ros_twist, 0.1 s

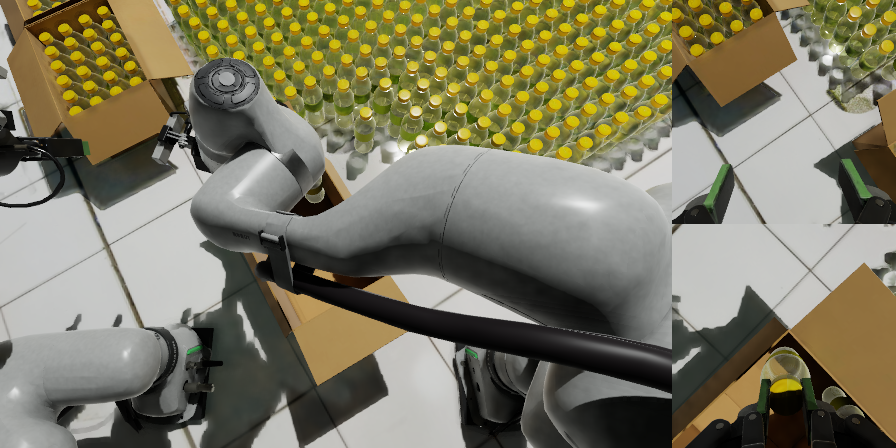R 329 185 286, 5 29 -96, 98 -20 -1, 30. L 349 446 403, 48 1 -88, 1 -100 0, 91. Camera 59 -45 929, 28 4 -96, 1 -100 -4

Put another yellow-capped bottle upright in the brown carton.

right_twist: {linear: {x: 0.000, y: 0.000, z: -0.146}, angular: {x: 0.00, y: 0.00, z: 0.00}}
right_gripper: {position: 0.000}
left_twist: {linear: {x: 0.000, y: 0.000, z: 0.000}, angular: {x: 0.00, y: 0.00, z: 0.00}}
left_gripper: {position: 0.091}
